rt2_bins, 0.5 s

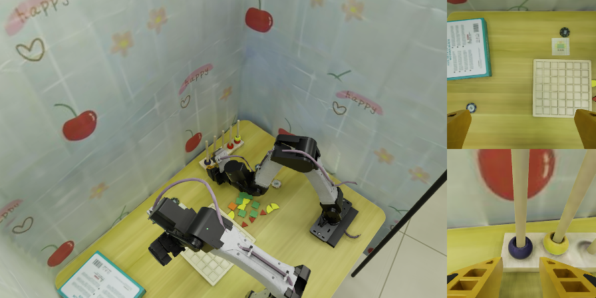R 475 -108 46, 93 -12 -33, -13 -99 0, 32. L 272 271 320, 49 0 -87, -2 -100 -1, 94. Camera -75 471 1211, 39 -46 -80, -76 -65 0

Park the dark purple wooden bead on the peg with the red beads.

0 128 128 127 128 128 128 169 128 128 128 128 128 128 0
